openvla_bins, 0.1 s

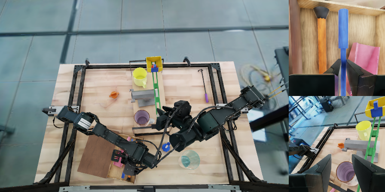R 74 58 744, -63 -42 65, 77 -24 59, 30. L -93 353 935, -28 57 77, -95 -29 -13, 8. Camera 1036, -2 -40 -92

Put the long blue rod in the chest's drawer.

128 128 128 128 128 128 96 128 129 130 128 128 128 0
